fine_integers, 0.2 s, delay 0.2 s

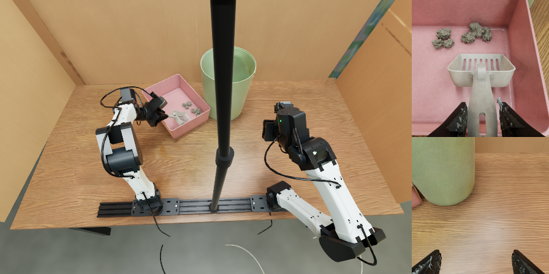R 223 -211 309, 81 -1 -58, -1 -100 0, 51. L 398 224 148, 44 -63 -64, -82 -57 0, 21. Camera -189 48 909, 51 -2 -86, -3 -100 0
22305,-21055,30886,27914,-115,14373,5063,39776,22395,14794,22398,-11817,10589,2128

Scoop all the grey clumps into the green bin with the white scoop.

22332,-21071,30891,27909,-135,14380,5149,41436,20680,14691,22414,-11772,10499,0
